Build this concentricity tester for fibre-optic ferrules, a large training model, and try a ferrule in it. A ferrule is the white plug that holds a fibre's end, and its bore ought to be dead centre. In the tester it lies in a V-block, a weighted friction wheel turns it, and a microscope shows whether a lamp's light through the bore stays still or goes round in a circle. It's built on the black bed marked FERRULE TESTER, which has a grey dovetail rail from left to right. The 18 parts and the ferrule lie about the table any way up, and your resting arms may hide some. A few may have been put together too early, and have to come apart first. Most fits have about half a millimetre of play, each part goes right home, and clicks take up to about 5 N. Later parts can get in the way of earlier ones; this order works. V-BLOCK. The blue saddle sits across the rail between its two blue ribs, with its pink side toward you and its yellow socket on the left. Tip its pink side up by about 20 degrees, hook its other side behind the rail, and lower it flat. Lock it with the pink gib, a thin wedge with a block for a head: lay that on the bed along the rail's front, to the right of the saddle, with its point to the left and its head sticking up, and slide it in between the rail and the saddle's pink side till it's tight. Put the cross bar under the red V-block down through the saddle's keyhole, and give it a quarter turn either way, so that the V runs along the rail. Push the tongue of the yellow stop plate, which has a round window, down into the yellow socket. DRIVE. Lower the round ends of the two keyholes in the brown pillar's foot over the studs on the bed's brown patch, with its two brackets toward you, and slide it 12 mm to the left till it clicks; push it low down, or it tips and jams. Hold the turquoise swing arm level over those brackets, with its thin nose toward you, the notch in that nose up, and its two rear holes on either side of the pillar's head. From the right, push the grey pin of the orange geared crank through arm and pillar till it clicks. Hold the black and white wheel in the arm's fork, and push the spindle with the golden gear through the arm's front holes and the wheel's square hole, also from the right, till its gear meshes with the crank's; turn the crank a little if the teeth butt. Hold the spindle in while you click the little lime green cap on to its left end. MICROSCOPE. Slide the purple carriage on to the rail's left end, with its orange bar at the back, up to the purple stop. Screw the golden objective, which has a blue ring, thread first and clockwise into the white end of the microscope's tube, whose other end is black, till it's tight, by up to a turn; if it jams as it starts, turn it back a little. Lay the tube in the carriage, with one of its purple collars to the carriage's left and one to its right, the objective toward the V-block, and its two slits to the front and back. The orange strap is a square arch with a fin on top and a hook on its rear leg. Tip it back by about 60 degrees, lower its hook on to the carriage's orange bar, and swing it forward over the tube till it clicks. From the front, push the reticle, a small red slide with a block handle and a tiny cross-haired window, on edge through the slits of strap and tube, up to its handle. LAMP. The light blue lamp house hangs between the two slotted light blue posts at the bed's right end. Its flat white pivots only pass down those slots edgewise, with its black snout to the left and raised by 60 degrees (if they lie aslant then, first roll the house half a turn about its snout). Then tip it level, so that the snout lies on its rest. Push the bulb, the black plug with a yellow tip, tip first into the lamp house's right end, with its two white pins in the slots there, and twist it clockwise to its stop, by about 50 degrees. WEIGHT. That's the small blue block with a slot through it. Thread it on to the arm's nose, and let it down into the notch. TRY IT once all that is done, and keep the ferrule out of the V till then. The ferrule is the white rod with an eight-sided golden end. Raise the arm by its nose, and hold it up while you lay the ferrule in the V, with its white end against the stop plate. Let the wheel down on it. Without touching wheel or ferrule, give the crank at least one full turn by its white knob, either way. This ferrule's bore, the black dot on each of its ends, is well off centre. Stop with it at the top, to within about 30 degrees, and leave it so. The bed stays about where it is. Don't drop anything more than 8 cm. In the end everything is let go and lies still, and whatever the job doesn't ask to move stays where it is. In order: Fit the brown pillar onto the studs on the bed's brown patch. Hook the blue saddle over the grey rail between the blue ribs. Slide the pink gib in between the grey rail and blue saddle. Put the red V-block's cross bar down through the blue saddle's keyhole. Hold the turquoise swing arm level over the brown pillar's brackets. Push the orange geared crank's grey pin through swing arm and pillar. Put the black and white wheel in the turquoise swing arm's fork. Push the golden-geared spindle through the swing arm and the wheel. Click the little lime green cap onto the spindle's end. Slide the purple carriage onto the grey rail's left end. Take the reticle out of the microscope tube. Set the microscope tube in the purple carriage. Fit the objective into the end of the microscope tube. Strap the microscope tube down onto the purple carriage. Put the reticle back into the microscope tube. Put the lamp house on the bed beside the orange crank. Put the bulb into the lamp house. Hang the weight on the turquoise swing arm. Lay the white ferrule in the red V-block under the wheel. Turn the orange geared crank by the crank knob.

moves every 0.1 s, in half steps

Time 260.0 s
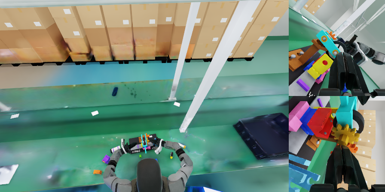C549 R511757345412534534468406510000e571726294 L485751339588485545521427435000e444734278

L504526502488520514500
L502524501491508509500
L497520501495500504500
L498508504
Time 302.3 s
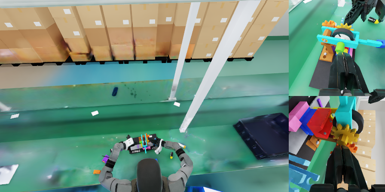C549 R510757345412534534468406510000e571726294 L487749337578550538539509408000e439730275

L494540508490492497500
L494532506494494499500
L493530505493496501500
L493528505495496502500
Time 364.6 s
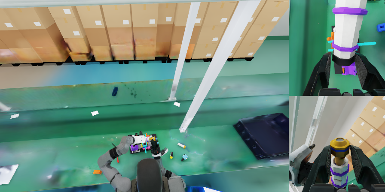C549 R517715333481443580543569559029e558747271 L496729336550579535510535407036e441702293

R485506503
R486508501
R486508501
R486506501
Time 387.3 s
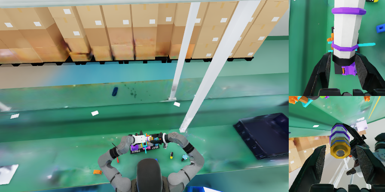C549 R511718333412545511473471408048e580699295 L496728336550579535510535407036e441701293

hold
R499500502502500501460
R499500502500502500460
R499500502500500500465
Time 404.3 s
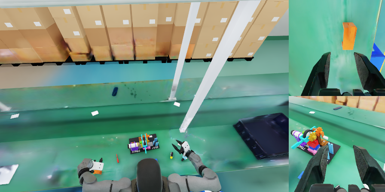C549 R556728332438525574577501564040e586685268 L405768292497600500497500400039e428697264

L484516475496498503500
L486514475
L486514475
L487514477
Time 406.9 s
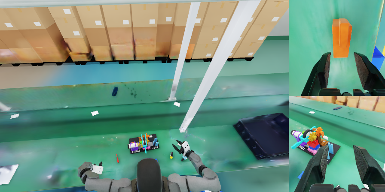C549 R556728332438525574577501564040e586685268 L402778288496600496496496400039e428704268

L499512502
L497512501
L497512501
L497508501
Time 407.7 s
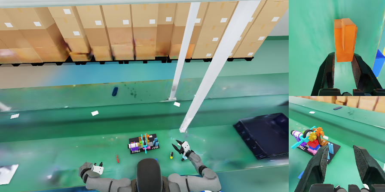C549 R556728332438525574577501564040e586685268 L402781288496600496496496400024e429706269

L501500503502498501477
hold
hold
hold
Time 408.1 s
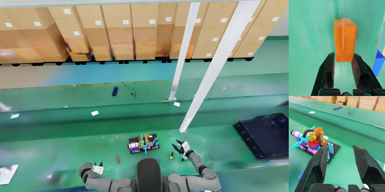C549 R556728332438525574577501564040e586685268 L402781288496600497497496400024e429706269

hold
R493494501509490491482 L500488500
R483488502516478483482 L500476500
R471482503523470478489 L511460501500500496490
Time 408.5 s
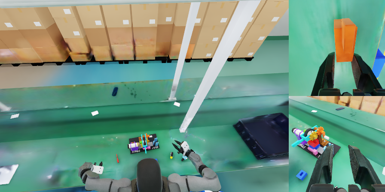C549 R554727332434525571572494569023e587685268 L402778288496600498497498400024e428704268

R467480503525466479500 L517450502499500493490
R469484499523470483500 L542454518503500486490
R471484498522472485500 L563464531504500480490
R473484499521476486500 L575470538506500476490
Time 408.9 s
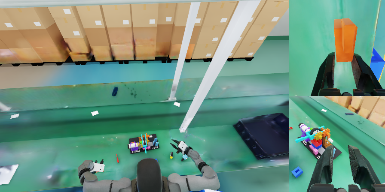C549 R549725332425524561557478579023e587687270 L409771292504600500497500400024e428699265

R471482498520476488500 L573468542508498477490
R471482498520476488500 L573466542508498477490
R471482498519476490500 L574466544510498478490
R470482497521476491500 L575466543508500477490
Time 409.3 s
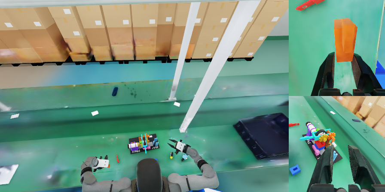C549 R543723331418523552543466584023e587688272 L421766298517598504499504400024e429696263

R471482496521476491500 L576464541507502479490
R471482496521476491500 L576464541507502479490
R470482493521476491500 L578464537506504476490
R470480493521476491500 L580464536504506475490
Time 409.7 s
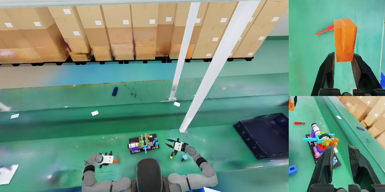C549 R538721329412523542529455585023e587690274 L433761304530595506499507400024e429695263

R470480493523476492500 L581464535504508475490
R470480493523476492500 L586464535505510473490
R471480491523476492500 L586464530505512473490
R472480489523476492500 L586464530504512472490
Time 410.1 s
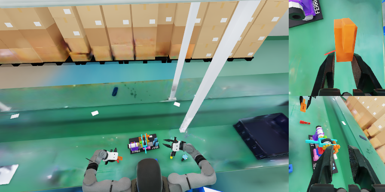C549 R533718328408523531514444582023e587691276 L447756308544590506497508400024e429695265

R472480489522476493500 L588462527504514472490
R472480489522476493500 L588460527504516472490
R472480489523478494500 L585458523504516472490
R473480488524478493500 L586454521504518472490e500522521
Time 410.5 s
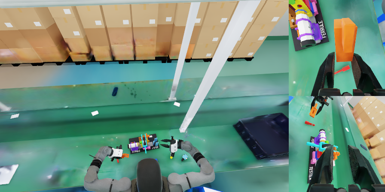C549 R528716325405524521500435576023e587692279 L460752312557582502491509401024e429697269

R474480486524478493500 L585452519504518472490e502524522
R475480487524478493500 L587446524506518472490
R475482487524478493500 L585436528511518472490
R477482488524478493500 L583442515506518472490
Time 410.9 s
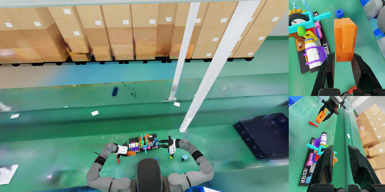C549 R524714323404526511488426566023e586693281 L474745314569572497484510402024e430700273

R478482486524478493500 L580444511505518473490
R478482486524478493500 L582444508504518475490
R478484486524478493500 L581442505503518477490
R480484487523480494500 L579440501503518477490
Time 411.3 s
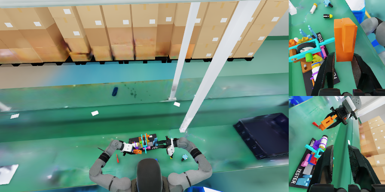C549 R521713320405530502476420554023e585693284 L487738316578562490477512403024e432702279

R483484486524480493500 L578440499502518479490
R483484486526480494500 L578438494503518481490
R483484486526480494500 L578438494502518483490e522514539
R481486485530478491500 L551454493502512488490e515512526
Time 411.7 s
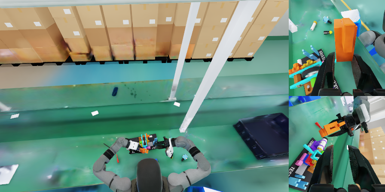C549 R518712317407535495466415539023e584693286 L499731315582554482470513405024e435703285

R480486482533476488500 L526468498505508491490
R478486481538474489500 L504480500506504497490
R480488482538474489500 L505482498506504497490
R482488483539472487500 L505484498506504497490
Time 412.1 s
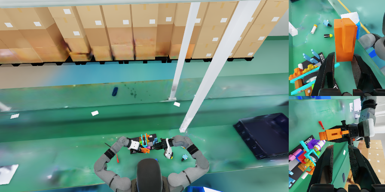C549 R515711314411544489455412516023e583693289 L501729315583553481470514406024e435704286

R483490484539474487500 L505484498506504497490
R486490488539476487500 L505488498504504497490
R489492492539478487500 L504492497
R489492492542476486500 L503494499
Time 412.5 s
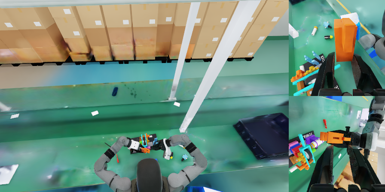C549 R513710312417555487446416489023e581692292 L501728315583552481468515406024e435704286

R489494494542478486500
R490494497542478486500
R489494499542480486500
R488492501542480486500
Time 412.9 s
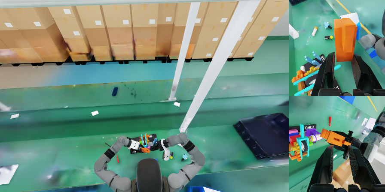C549 R511711311425565490442427463023e578691295 L501727315583552480468516407024e436704286

R489492503543480487500
R491492504543480487500
R492492507543482487500
R489492508543482487500
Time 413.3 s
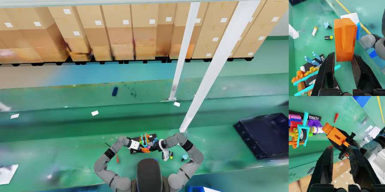C549 R510710312431573499442444441023e576689297 L501727315583552480468516407024e436704286

R488492509543482487500e481498519
R488490509543482487500e478498520
R486486509542482489500
R485486510544482490500
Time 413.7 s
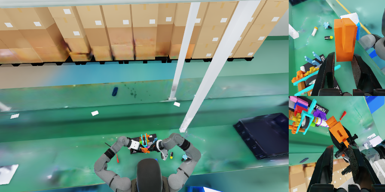C549 R508710314437577509446465423023e572688301 L501727315583552480468516407024e436704286

R484488509542480489500
R480490507542480489500
R478490507542478489500
R478490502540478490500
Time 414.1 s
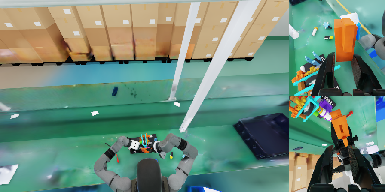C549 R505709314441578519456488411023e568687303 L501727315583552480468516407024e436704286

R479490500537480490500
R484492500529484493500
R484494500521486495500
R485494499518488496500
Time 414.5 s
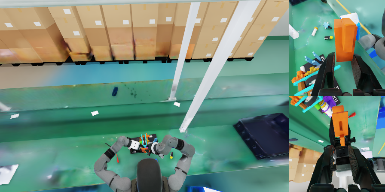C549 R502709314443578524465503406023e564686305 L501727315583552480468516407024e436704286

R486494497518488496500
R486494497518488496500
R486494497515490497500
R489492499512494499500
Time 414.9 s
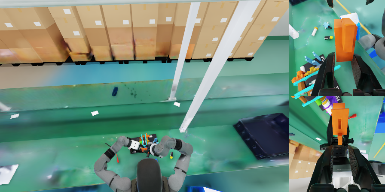C549 R501710313443578526472511405023e562685306 L501727315583552480468516407024e436704286

R493492501506498501500
R496492500
R496492500
R496492500
R496492500
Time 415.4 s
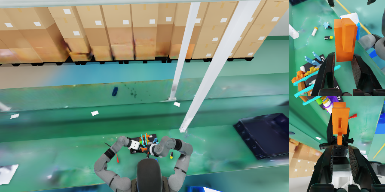C549 R500709313443578527472513405023e562685306 L501727315583552480468516407024e436704286

R497494501
R497496501
hold
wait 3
R493512505
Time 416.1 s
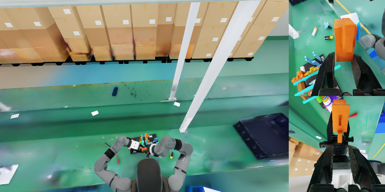C549 R500709313443577527472513405023e561685307 L501727315583552480468516407024e436704286

R485522510502500501500
R488520509
R488516509
R489516508
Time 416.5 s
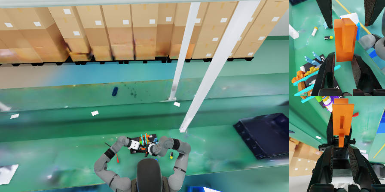C549 R497712314442577528472513405023e559688308 L501727315583552480468516407024e436704286

R487518507
R494512506
R495510504
R495510504
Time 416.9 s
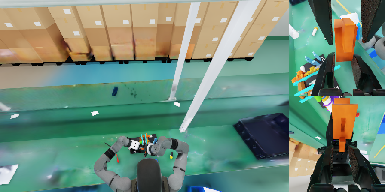C549 R496714315442577528472514405023e558690309 L501727315583552480468516407024e436704286

R492512502
R494510503
R494512503e500500500
R495510504e503498499
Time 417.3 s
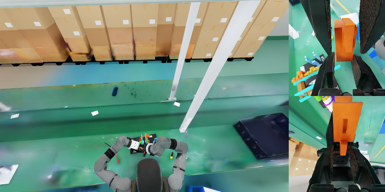C549 R495716316442576529471514405023e557691310 L501727315583552480468516407024e436704286

R497508501500498500478
R500504500500498500478
R502502501501500498490
R502502501501500498493
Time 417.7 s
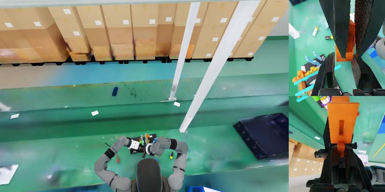C549 R494716316442576527473513405008e557691310 L501727315583552481469516406024e436704286

R502502501501500498493
R502502501500500500493
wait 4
L500500500500500500514
L500500500500500500513
L500500500500500500511
hold
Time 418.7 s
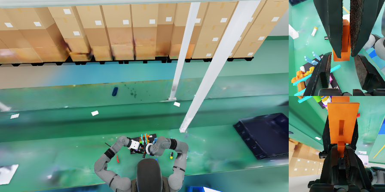C549 R494717316442577528473514405008e557691310 L501727315583552480468516407036e436704286

hold
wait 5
L488492501
L477484501
L469478504
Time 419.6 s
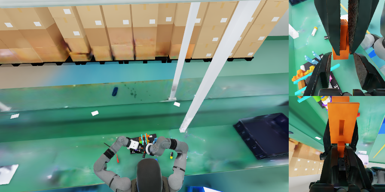C549 R494716316442576528472514405008e557691310 L499726315583552480468515407036e435704285

L466476509
L460480510498494495500
L453482511497488494500
L448492513491476486500
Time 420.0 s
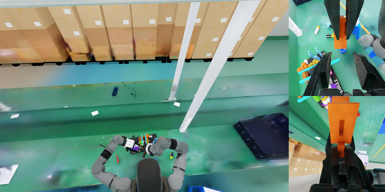C549 R494716316442576528473514405008e557691310 L492723316585550483473515405036e433702282

L446500512489468483500
R486508526494514506493 L445504514488462480500
R472514553490526510493 L446500516490462481500
R462520570485538515493e476520510 L445498518492460482500
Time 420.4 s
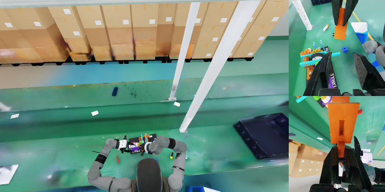C549 R491718320441576529464509407008e555693311 L483725318592540499495508400036e430702274

R460520574488542514493e475516509 L443500517493458483500
R461522568489544512493 L442500519497458485500
R458524561489542512493 L442500519497458485500
R463526560493546510493 L439502520499456486500
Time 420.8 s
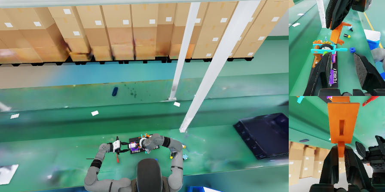C549 R484722331444574538443499418008e549696312 L473725321592532521521504402036e429699267

R467526557494546508493 L436504518498454487500
R472526553497546505493 L435502520499454488500
R477528551498546504493 L433504519500454491500
R480532546499548502493 L430504517500454491500
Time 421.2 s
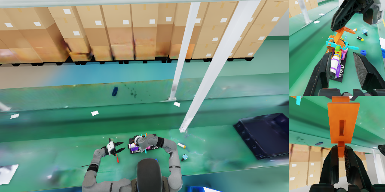C549 R478727339454574550424496436008e541700313 L463726324585526545546501411036e429696262

R483536543500548500493 L426506515501454494500
R484540542500548500493 L424506514501452494500
R487542541503546499493 L423508513502452496500
R488546539503546499493 L423508508501452498500
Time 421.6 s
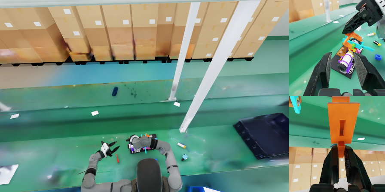C549 R474734345469574560409496458008e533703312 L451726327571522567569500427036e429693260

R490548535505542498493 L425510505498454499500
R496532525505530498493 L446508498497468501500
R499524522505522498493 L470508497497484501500
R496524520505518498493 L487506495497494501500
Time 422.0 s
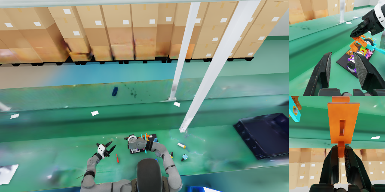C549 R473740349482573566403498476008e526706309 L444726328560521577579500439036e430692259

R493526517504514500493 L491508495
R494522515504512500493 L491510495
R497522510504506500493 L492510494
R496522503 L494506494
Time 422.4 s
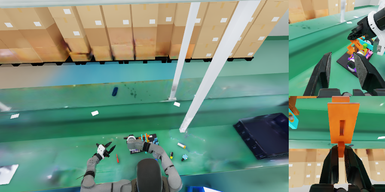C549 R473745351486572568402498482008e523708308 L443727328559522578580499440036e430692259

R499520502 L495504497
R498512499
R496510498
R496510498e498496499
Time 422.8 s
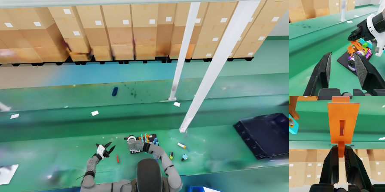C549 R473747352487572569402498483008e523709307 L443728327559523578580499440036e430692259

R496512498
R497514496
R497512496
R497510496
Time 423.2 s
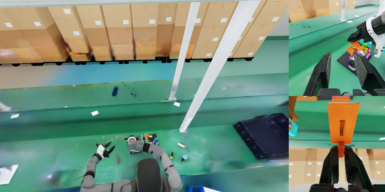C549 R473748352487571569402499483008e523709307 L443728327558523578580499440036e430692259

R497506496
R496504495
R496502495
R496502495
R496502495
R496502498
hold
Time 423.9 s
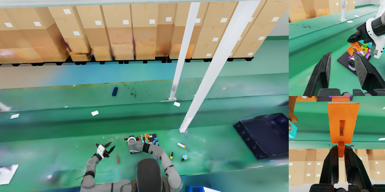C549 R473749352486571569402499482008e522710307 L443728327558523578580499440036e430692259

hold
hold
hold
R500504500502500496493
R500510500505498496493
